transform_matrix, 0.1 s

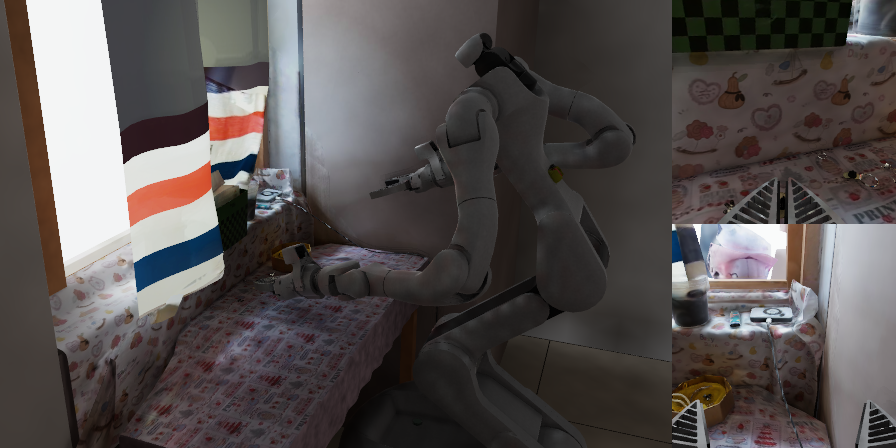R 334 -275 217, 93 -4 -37, -4 -100 1, 119. L 540 133 46, 88 -33 -33, -35 -94 0, 4. Camera -281 1666 847, 34 -87 -34, -93 -36 0
right matrix: 0.371 -0.042 0.928 0.334 -0.006 -0.999 -0.043 -0.275 0.929 0.011 -0.370 0.217; gripper: 0.119
left matrix: 0.308 -0.351 0.884 0.540 -0.116 -0.936 -0.331 0.133 0.944 -0.001 -0.329 0.046; gripper: 0.004

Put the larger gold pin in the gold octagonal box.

left matrix: 0.370 -0.368 0.853 0.540 -0.148 -0.930 -0.337 0.115 0.917 -0.002 -0.398 0.079; gripper: 0.001
